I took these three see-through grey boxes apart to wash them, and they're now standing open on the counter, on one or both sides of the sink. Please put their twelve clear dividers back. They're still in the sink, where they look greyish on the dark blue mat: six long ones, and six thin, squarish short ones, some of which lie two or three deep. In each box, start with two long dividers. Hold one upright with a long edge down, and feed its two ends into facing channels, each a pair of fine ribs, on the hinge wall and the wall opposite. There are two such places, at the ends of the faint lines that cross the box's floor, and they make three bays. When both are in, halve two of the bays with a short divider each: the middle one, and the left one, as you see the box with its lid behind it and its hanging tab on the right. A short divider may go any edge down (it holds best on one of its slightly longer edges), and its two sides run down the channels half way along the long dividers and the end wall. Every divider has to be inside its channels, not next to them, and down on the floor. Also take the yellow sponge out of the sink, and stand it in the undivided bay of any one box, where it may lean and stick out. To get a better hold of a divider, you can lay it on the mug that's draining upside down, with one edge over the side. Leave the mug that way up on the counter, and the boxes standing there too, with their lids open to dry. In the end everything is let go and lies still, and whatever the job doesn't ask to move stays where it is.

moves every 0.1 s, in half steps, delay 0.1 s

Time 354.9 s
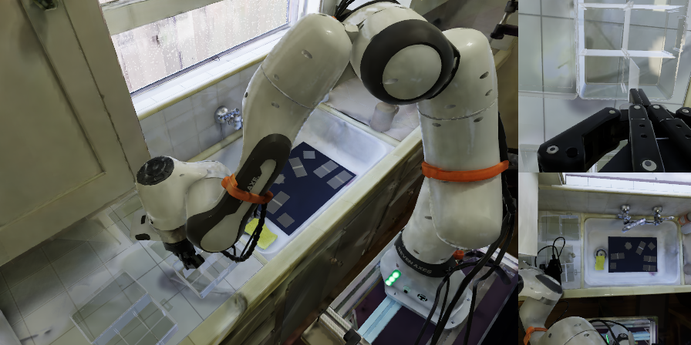C546 R455693352502600500575499434001e546554365

R496504498
R496504498
R496504498
R496502498
R496502498
R494500500
R496500500
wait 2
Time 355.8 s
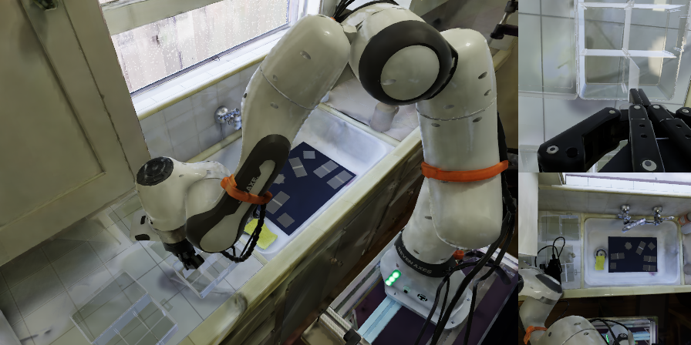C546 R455693352502600500575499434001e546555365

hold
hold
R500500498
hold
hold
hold
hold
hold
hold
hold
hold
hold
hold
hold
hold
R500504500
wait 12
R500498504
R500498504
R500498504
R500498504
hold
hold
hold
R500496500
R500494500
R500494500
R502496500
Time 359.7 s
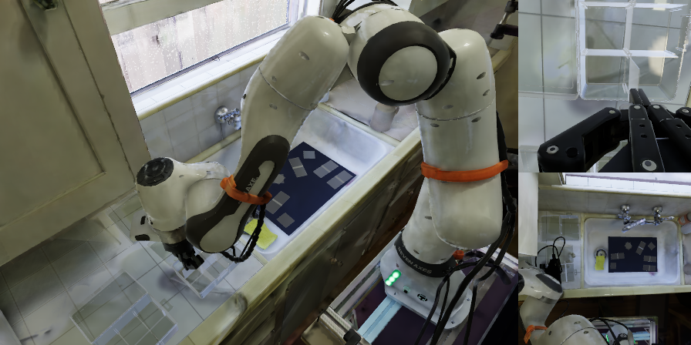C546 R454693352501600500575499434001e545555365

R502496500
R502494498
R502494498
R502494498
R502496498
R504496498
R504496498
R504498498
R504498498
R504500498
R506500498
R506500498
R506500500
R506500500
R504500500
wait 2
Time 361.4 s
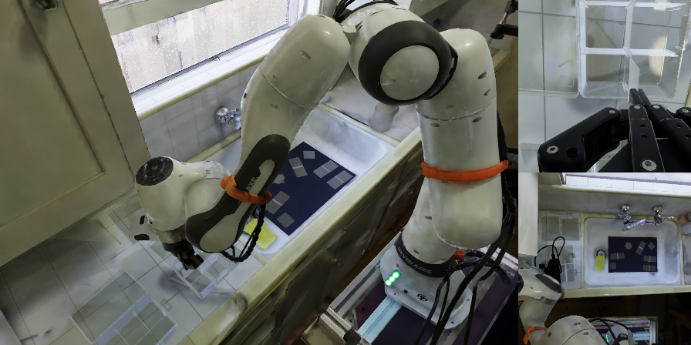C546 R455693352502600500576499435001e546555365

hold
hold
R502502500
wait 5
R498504500
R496504500
R496504500
R496504500
R496504500
R496504500
R496504500
R496504500
R496504500
R496504500
R496504500
R496504500
R496504500
R496504500
R496504500
R496502500
R496502500
hold
hold
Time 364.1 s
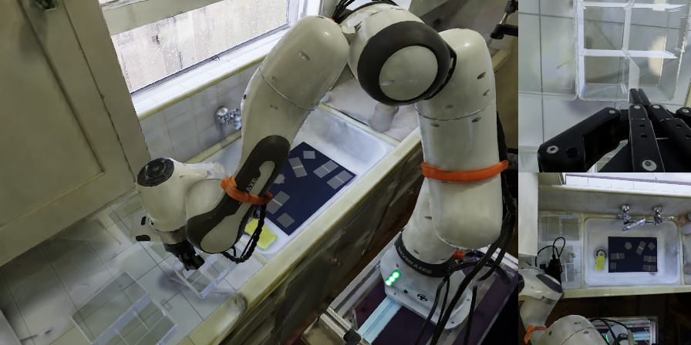C546 R455694352502600500576499434001e545555365

hold
hold
R496498500
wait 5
R504500500
R506500500
R506500500
R506500500
R506500500
R506500500
R506500500
R506500500
R506500500
R506500500
R506500500
R506500500
R506500500
R506500500
R506500500
R506500500
R506500500
R506500500
R504500500
